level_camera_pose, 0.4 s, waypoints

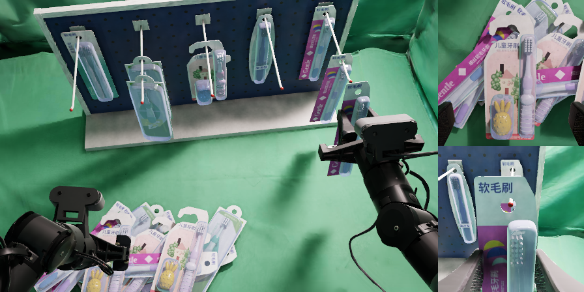R 214 629 407, -13 24 96, 99 2 13, 40. L -234 747 218, 2 96 28, 100 1 -8, 99. Camera 908, -2 87 49, 100 2 0
R554657352487524596599502513040 L442687304502596528600501492099

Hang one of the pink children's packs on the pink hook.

R554658354489522597599500511029
